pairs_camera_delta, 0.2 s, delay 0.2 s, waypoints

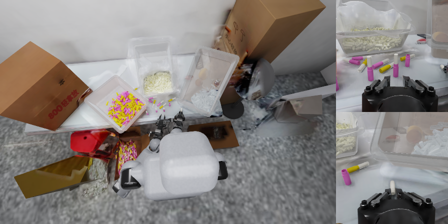R 121 -9 1283, 19 -62 76, 98 19 -9, 9. L -44 27 1253, 16 -77 61, 99 15 -8, 27. Camera 1210, -2 -35 -93

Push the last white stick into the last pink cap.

R: position x=-3 y=-1 z=-12 rotation rx=+0.1 ry=+0.8 rz=-2.8 grip=-9 | L: position x=+0 y=-1 z=+0 rotation rx=-0.1 ry=-0.4 rz=-0.1 grip=+1
